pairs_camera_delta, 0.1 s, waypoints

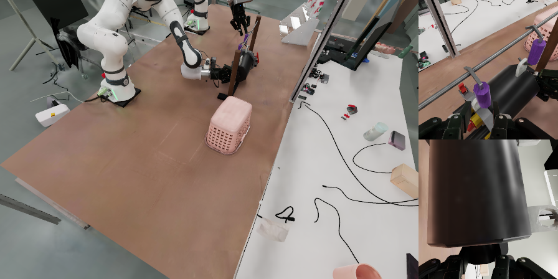R 174 -413 1227, 100 6 2, 5 -52 -85, 37. L 219 -671 1205, 32 93 21, -89 36 -27, 32. Camera 871, 6 -58 -81

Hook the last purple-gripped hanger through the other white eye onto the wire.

R: position x=+0 y=+1 z=+1 rotation rx=-0.1 ry=+0.1 rz=+0.1 grip=-37 | L: position x=-2 y=-6 z=+0 rotation rx=-0.2 ry=+0.3 rz=-0.5 grip=-1
